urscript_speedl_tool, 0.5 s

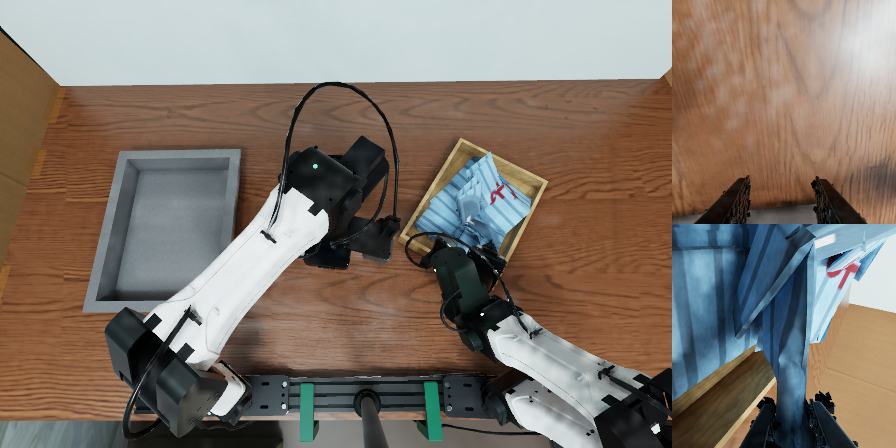R 287 717 208, 52 47 71, 16 -87 46, 12. L -23 605 177, 0 100 -1, -14 -1 -99, 26. Camera 799, -3 94 35, 100 3 0

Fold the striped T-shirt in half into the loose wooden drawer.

speedl(in_tool([-0.001, -0.001, 0.000, -0.01, 0.00, 0.00]), a=5) # right
rq_move(255) # right
speedl(in_tool([0.000, 0.000, 0.000, 0.00, 0.00, 0.00]), a=5) # left
rq_move(179) # left
